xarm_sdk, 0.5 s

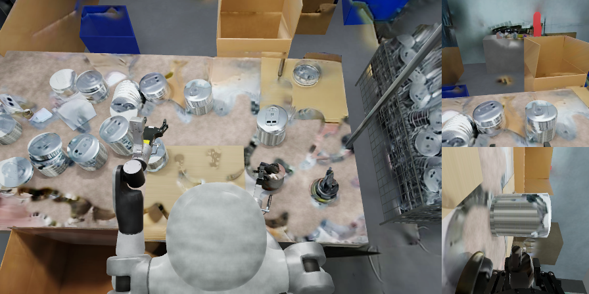R 413 -192 101, 95 -28 -11, 10 -4 99, 31. L 563 223 312, 94 -16 -29, -17 -98 -1, 69. Camera -34 -21 1328, 42 0 -91, -5 -100 -2
right.set_servo_cartesian([413.5, -192.1, 101.0, 96.2, -0.3, 73.3])
right.set_gripper_position(379)
left.set_servo_cartesian([562.5, 222.7, 311.8, -177.1, -73.1, -12.8])
left.set_gripper_position(850)

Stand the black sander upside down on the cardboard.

right.set_servo_cartesian([421.1, -172.9, 122.3, 97.2, -16.1, 76.2])
right.set_gripper_position(0)
